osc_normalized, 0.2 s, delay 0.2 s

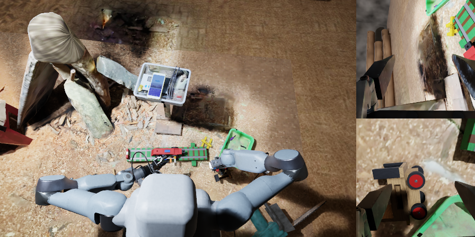R 283 -293 129, -1 6 -100, 97 25 1, 79. L 301 38 305, 54 -77 -33, -33 17 -93, 69. Camera 25 -30 1568, 40 1 -92, 3 -100 0

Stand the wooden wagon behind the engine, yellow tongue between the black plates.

[-0.028, -0.082, -0.036, -0.021, -0.002, 0.006, -0.56, 0.000, 0.000, 0.000, 0.000, 0.000, 0.000, -0.38]
